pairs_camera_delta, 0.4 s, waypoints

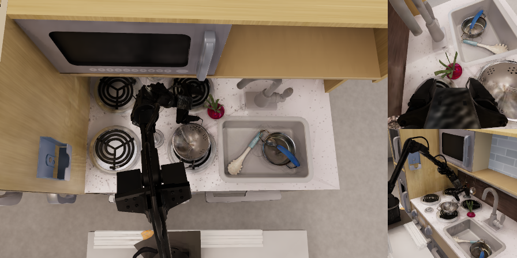R 4 -59 792, 67 8 73, -16 99 4, 54. Camera 917, 7 -22 -97

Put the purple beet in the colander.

position x=+2 y=-23 z=+28 rotation rx=-7.3 ry=+9.6 rz=-5.3 grip=+1
